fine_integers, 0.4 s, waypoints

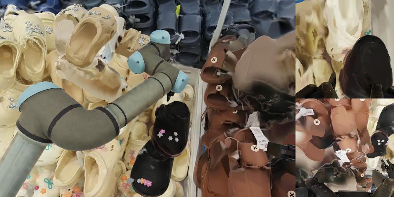R 373 -366 1354, 46 2 -89, 2 100 3, 88. L 719 -15 941, -25 -13 -96, -21 -96 18, 54. Camera 94 -72 1952, 51 10 -85, 20 -98 0
37280,-36583,135394,328,26657,309,8758,71916,-1497,94143,29409,-3443,-3533,5437

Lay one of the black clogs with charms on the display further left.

37281,-36583,135396,328,26657,309,8760,71719,-1536,93743,29406,-3417,-3533,5627
